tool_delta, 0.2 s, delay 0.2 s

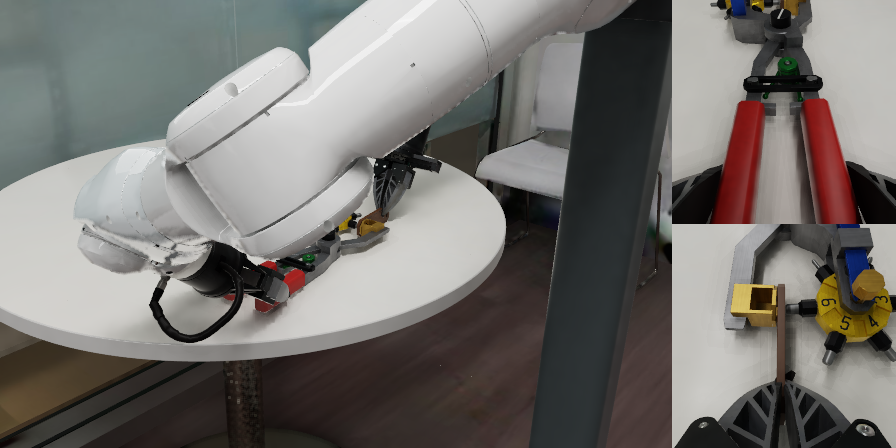R 78 442 1092, -29 87 -41, -83 -1 56, 5. L -101 448 835, 44 65 62, 82 0 -57, 74. Camera 465, 0 39 92, 100 0 0

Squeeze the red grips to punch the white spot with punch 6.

R497500498500499500495 L500499500500500500497
